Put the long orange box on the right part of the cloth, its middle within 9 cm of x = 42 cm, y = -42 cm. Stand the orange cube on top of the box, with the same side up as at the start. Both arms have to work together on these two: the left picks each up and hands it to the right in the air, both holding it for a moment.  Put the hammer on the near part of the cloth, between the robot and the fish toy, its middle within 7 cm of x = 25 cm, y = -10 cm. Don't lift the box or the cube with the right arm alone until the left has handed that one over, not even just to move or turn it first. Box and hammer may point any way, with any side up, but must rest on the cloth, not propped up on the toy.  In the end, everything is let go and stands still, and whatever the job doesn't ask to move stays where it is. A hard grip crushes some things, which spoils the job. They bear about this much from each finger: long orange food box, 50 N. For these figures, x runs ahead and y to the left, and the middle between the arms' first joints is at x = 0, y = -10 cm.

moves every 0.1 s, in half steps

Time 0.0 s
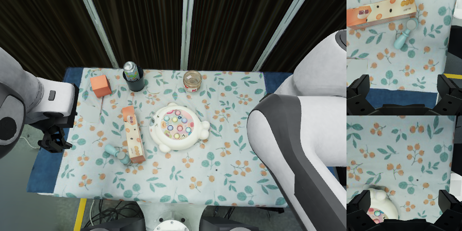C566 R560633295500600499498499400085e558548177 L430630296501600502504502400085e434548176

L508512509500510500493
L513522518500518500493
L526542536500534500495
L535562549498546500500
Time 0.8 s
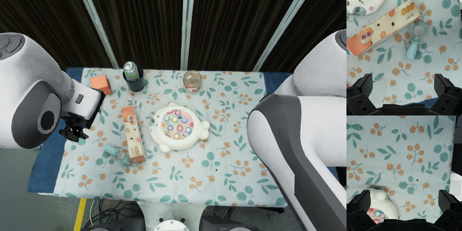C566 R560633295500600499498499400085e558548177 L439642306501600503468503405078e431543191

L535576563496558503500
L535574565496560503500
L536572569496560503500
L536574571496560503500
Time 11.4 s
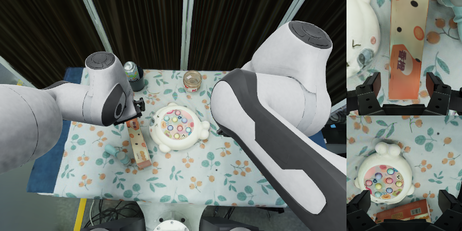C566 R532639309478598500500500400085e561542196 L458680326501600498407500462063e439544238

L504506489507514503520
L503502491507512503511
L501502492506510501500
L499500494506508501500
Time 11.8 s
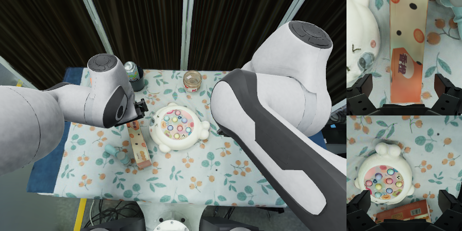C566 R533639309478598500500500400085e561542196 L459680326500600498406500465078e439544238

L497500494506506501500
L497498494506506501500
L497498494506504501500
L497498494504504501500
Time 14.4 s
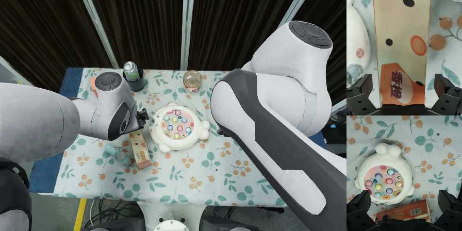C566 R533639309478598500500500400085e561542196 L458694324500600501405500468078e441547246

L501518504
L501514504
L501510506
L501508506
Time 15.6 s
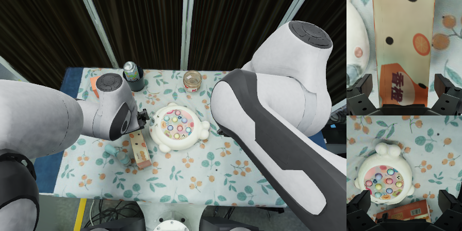C566 R533639309478598500500500400085e561542196 L458696325500600501405500468078e442548248

hold
hold
L500500498498500500460
L500500498498500500460
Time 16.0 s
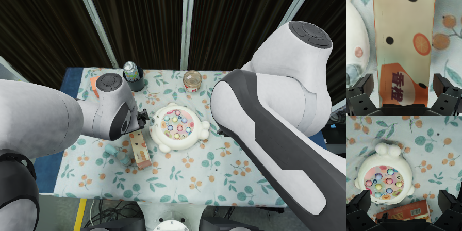C566 R533639309478598500500500400085e561542196 L459696325500600501405500468071e442548248

L500500498498500500460
L500500498498500500460
L500500498498500500460
L500500498500500500460
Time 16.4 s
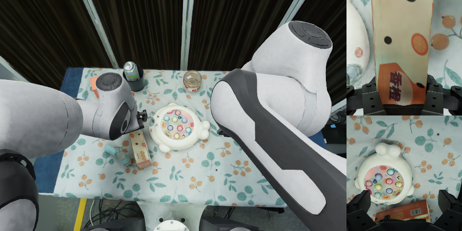C566 R533640309478598500500500400085e561542196 L458695324500600501405500468044e442548248

L502502498500500500460
L502502498500500500460
L502502498500500500460
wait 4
R481506509501500504500 L500476498
R463512518499500508500 L500448498
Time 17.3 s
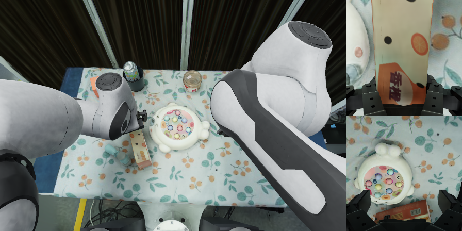C566 R532640309478598500500500400085e561542197 L458695324500600500405500468044e442548248

R437518533500500514500 L500428498500492500490
R413524547501498518500 L500410500500484500490
R411524549501498518500 L500410500502480500490
R405526552501496520500 L498418498502470502490
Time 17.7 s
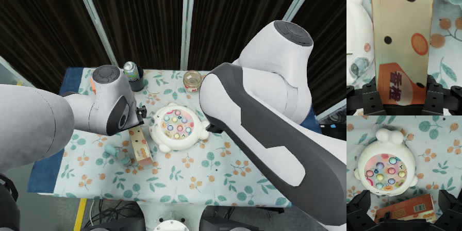C566 R524643313472596499499498400085e560540204 L459687325500600500407500463044e440545242

R404528557502496522500 L497430496502462502490
R412524553503496520500 L495444495500462502490
R416524553503496520500 L497444492500458502490
R417522550503496520500 L497442494500452502490
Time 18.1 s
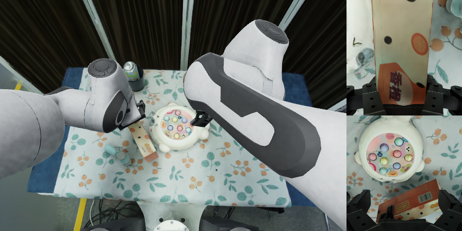C566 R512646319464593497500497400085e558540214 L459681325501600500415501448044e439543237

R428518545505498515500 L499438496500446502490
R442514538504498513500 L502436498502442502490
R460508527506498509500 L506438497502442502490
R473502519505498507500 L508442497501442504490
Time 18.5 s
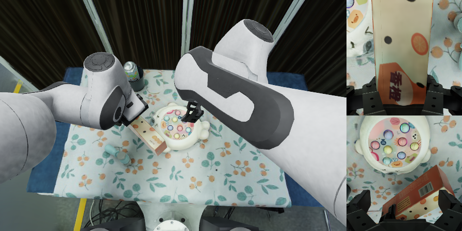C566 R506649323460592496500496400085e556540220 L460675325501600500432501427044e438542233

R480498514507498507500 L512446496501442504490
R482496511507498505500 L514450498501442504490
R481496509507498505500 L516454499503442504490
R483498509507498505500 L518456501503442504490
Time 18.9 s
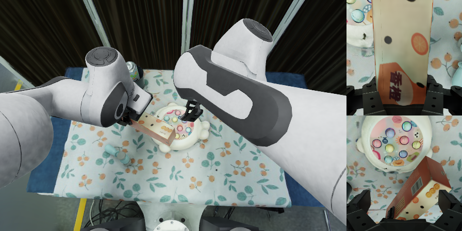C566 R505648324460591497501497400085e556540221 L463671325501600500454501411044e438542231

R485500507505500505500 L520460501501442504490
R490502504 L522462500501444504490
R496502501 L514466502501458504490
L514470502501462504490
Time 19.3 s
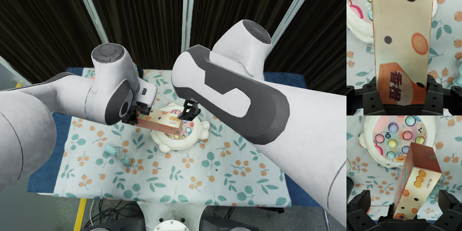C566 R504648325458591499501499400085e556540221 L467669325501600500476500403044e438541230

L511472502501466504490
L512474502501466504490
L509476503503472504490
L511478502503472504490
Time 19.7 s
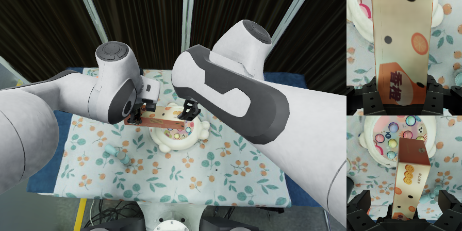C566 R504648325458591499501499400085e556540221 L469668325501600500490500401044e439541230

L511480502501472504490
L509480503501478504490
L505480503501482504490
L501482506501486504490
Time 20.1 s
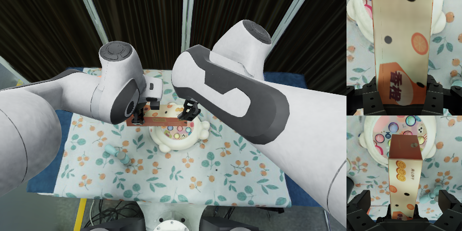C566 R504648325458591499501499400085e556540221 L471667325501600500498500400044e439541230

L499482504501488504490
L497484505501492504490
L497484505501492504490
L497484505501494504490
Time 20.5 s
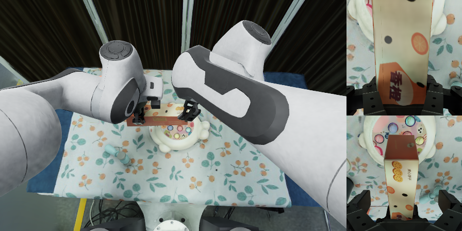C566 R504648324458591499501499400085e556540221 L471667325501600500501500400044e439541230

L497486505503496504490
L496488503
L496492501
L495494497
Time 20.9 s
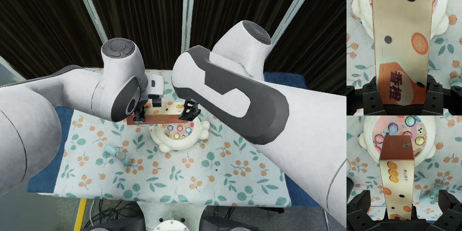C566 R504648325458591499501499400085e556540221 L472666326499600500502500400044e439541230

L495496497
L495498497
L495500497
L497500496
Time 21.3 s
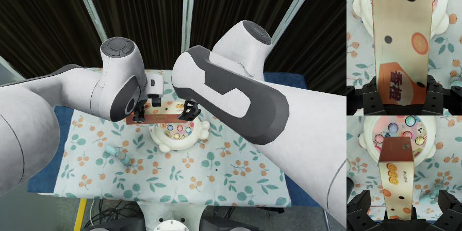C566 R504648324458591499501499400085e556540221 L471665326499600501502501400044e439541229

L497502496
L499502496
L499502496
L499502496
hold
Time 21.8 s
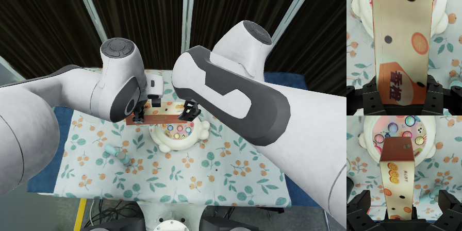C566 R504648324458591499501499400085e556540221 L471665325499600501502501400044e439541229

hold
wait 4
R495508509
R490514516500498500500
R482532515
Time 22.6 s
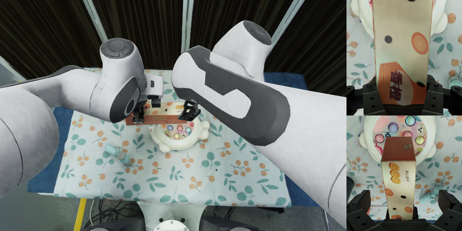C566 R504648325458591499501500400085e556540221 L471665325499600501502501400044e439541229

R474548515
R469562511
R471566509
R477556510
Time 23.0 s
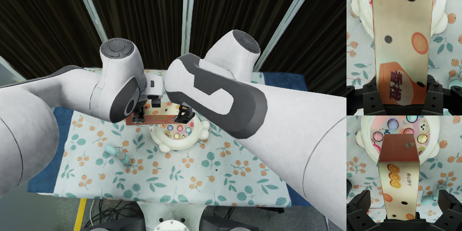C566 R500655325458591499501499400085e554540226 L471665325499600501502501400044e439541229

R481548509
R484538511
R486534511
R486530511
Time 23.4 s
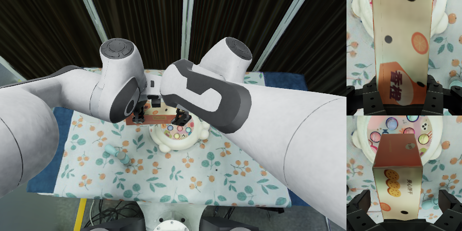C566 R498660325458591499501499400085e552541229 L471665325499600501502501400044e439541229

R485530509
R487530508
R487530508
R489528508
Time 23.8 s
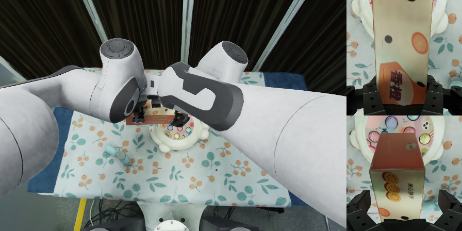C566 R497662325458591499501499400085e551542231 L471665325499600501502501400044e439541229

R491522508
R493516507
R493512507
R493510507
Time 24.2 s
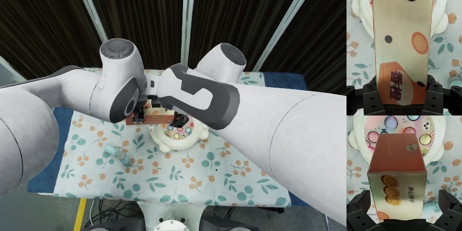C566 R497664325458591499501499400085e551542232 L471665325499600501502501400044e439541229

R493510507
R495506507
R495504507
R495500509
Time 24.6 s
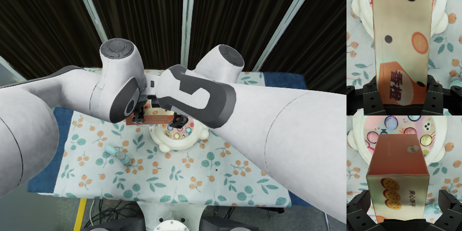C566 R496665325458591499502499400085e550542233 L471665325499600501502501400044e439541229

R497498507
R499496504
hold
hold
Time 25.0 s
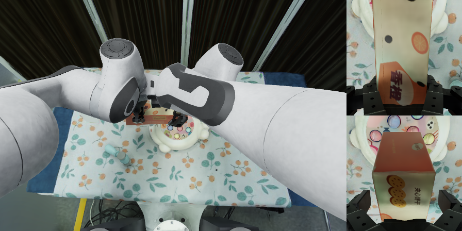C566 R496665326458591499502500400085e550542234 L471665325499600501502501400044e439541229

hold
hold
R502500498500500500460
R502500498500500500460
R502500498500500500460
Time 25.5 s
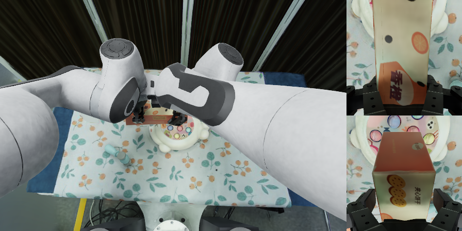C566 R496665326458591499502500400068e550542234 L471665325499600501502501400044e439541229

R502500498500500500460
R502500498500500500460
R502500498500500500460
R502500498498500500460
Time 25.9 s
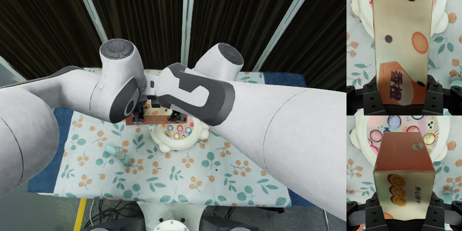C566 R496665326458591499502500400043e550542234 L471666325499600501502501400044e439541229

R502500498500500500460
R502500498500500500460
R502500498500500500460
hold
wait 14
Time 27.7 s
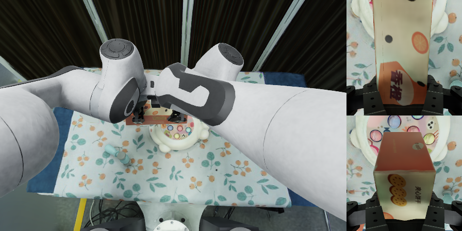C566 R496665326458591499502500400043e550542234 L471666325499600501502501400044e439541229

L500498500500498500540
L500498500500498500540
L500498500500498500540
L500500500500498500534
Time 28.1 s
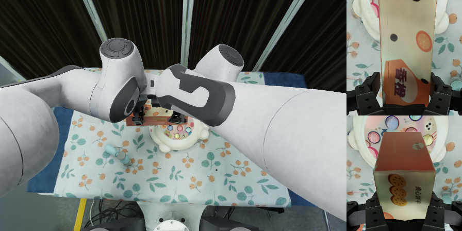C566 R496666325458591498502499400043e550542234 L471665326499600501502501400064e439541229

R498494502 L500502498498498500525
R495490507 L497504494498500500516
R495490509 L497506492498500500507
R495492507 L497506494
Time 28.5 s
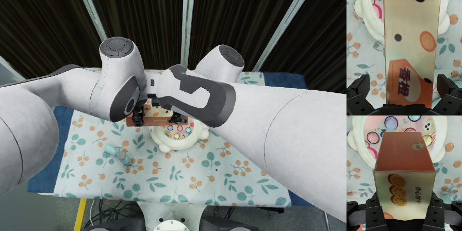C566 R496665325458591499502499400043e550542233 L471665326500600502502502400085e439541229

R497494507 L497506494
R497498505 L497506494
R497500505 L497504494
R497500505 L497504496
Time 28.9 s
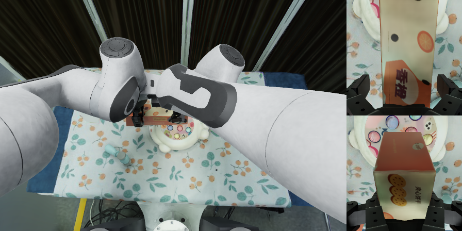C566 R496665325458591499502500400043e551542233 L471665325499600501502501400085e439541229

R497500505 L498502498
R497502505
R522502500 L484480499
R548504498 L469460499
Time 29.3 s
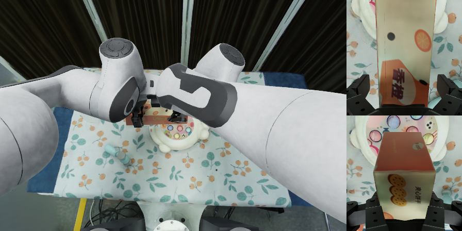C566 R496664326458591500502500400043e551542233 L470665325499600500503500400085e439541228

R579504497 L447454509501496496500
R602504491 L428450520503496491500
R611502483 L418456528502496489500
R611498475 L415476539502496488500
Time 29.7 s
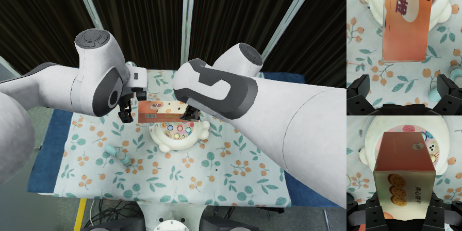C566 R509666328457590501500501400043e553542233 L460660328503600501508501400085e436541226

R609494472 L423494547502496488500
R606494468496496499490 L429508559502496488500
R576494469496496499490 L454510550503500491500
R576496469496496499490 L455518558503500491500
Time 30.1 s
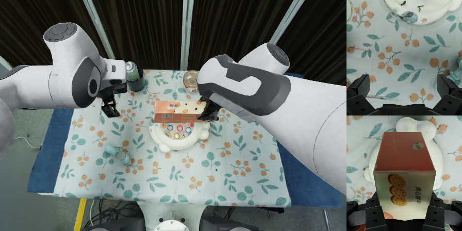C566 R523665327458591501500501400043e556541230 L449660332508600501512500401085e434541228

R580498470496496499490 L450520567505498491500
R594498470496496499490 L440524577507498491500
R576498471 L450518565507500493500
R578498471 L446520566505498493500
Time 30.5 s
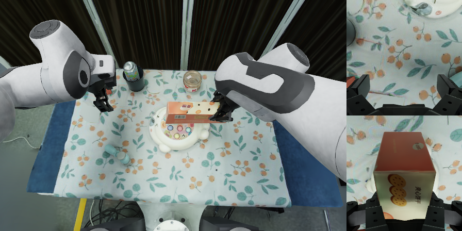C566 R534665327458591501500501400043e558541229 L441663339513599502516500401085e434543235

R580498470 L445520570505498491500
R592498470 L436522578507498491500
R572498472 L448518566505500493500
R576496471 L444520566505500493500
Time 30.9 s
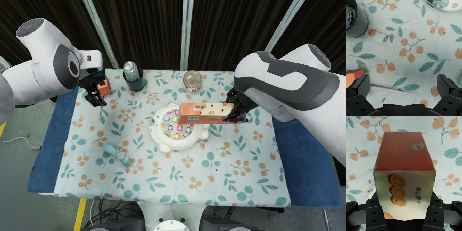C566 R546665326458591501500501400043e560541228 L433666346518598504519500402085e433545242

R579496473 L443520570505498493500
R589496473496496501490 L434522576507498491500
R569496476 L448516564505500493500
R573494477 L444518564503500493500
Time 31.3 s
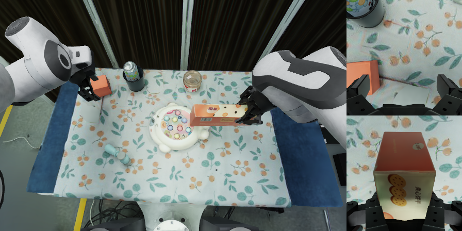C566 R557665324458591501500501400043e562541228 L425669353522597506523501403085e431548249

R578494481496496503490 L442518567503498491500
R588494481496494501490 L433520574502498489500
R570496484496496501490 L447514560503500491500
R574500483494496501490 L444518562503500491500
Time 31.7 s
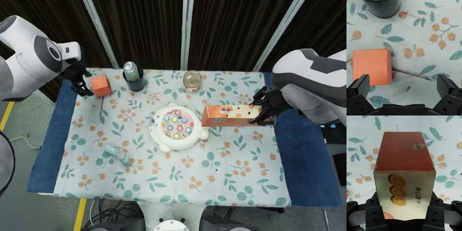C566 R568664323458591502500502400043e564541228 L416672360526596508527501404085e428552256

R579504485494496501490 L442520567503500491500
R593506484494494501490 L435524574504498489500
R597524486492496501490 L445536572504498489500
R597542486492496501490 L458548566504498489500
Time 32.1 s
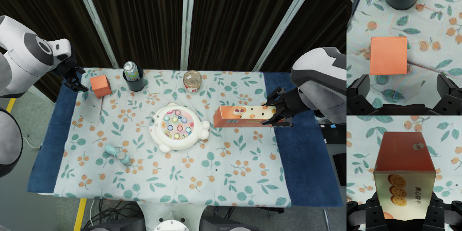C566 R580665322458591503500503400043e566541230 L408676367531595510531500405085e424558263

R587556487492496501490 L475554559504498489500
R563578487492494501490 L492544548503500491500
R539592491492496501490 L502532538503502493500
R522594498494496503490 L505520532503504495500
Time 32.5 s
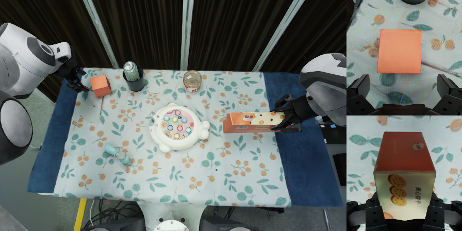C566 R589674320458591500501501400043e568544238 L406684371534593511534498406085e422563269

R514580502 L504508526506504497500
R511570504 L500500522506506499500
R509558507 L497496521506506499500
R507552507 L495494519504506499500
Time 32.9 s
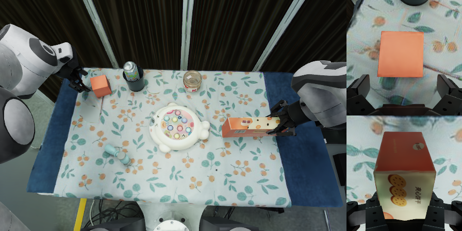C566 R589683320458591499502499400043e568547246 L407685372535593511534498406085e422564270

R507546505 L495494519504504499500
R507540503 L497496517504504499500
R507536503 L498496514
R507532503 L499498508
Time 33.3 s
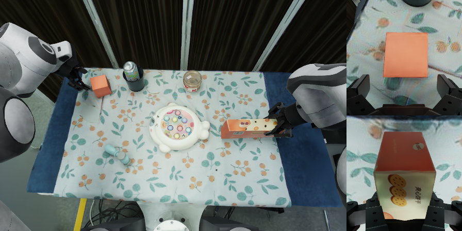C566 R589688320458591498502499400043e568548250 L407684374535593512533500406085e422565271

R507530503 L501500504
R506530501
R506528501
R506524501
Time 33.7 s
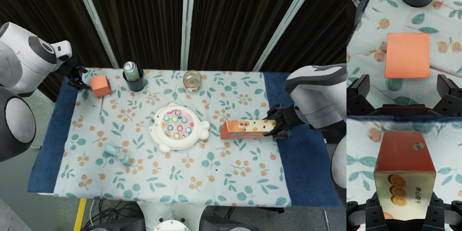C566 R589691320458591498502499400043e569549252 L407684374536593512533500405085e421565271

R506518501
R506514501
R506510501
R506510501
